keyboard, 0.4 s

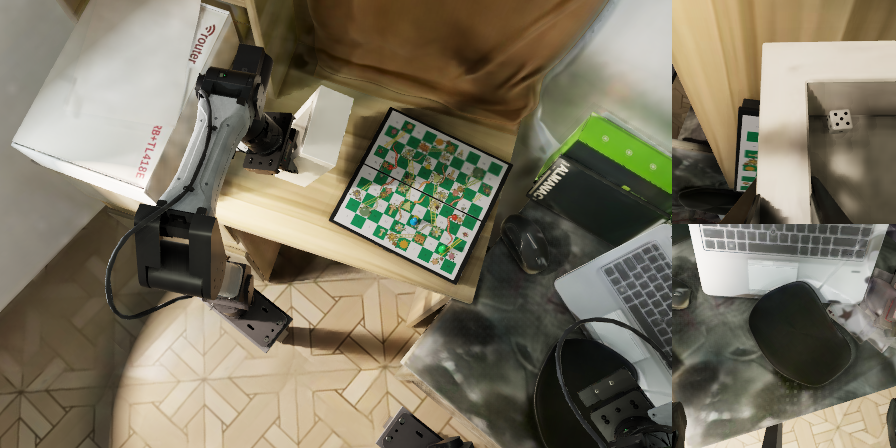R 393 814 -46, 40 87 27, 55 1 -83, 98. L -75 963 361, 40 91 -10, 26 0 97, 22. Camera 1170, 0 97 25, 100 0 0

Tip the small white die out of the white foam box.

L> f17 w19 k2 q8 l13 x22
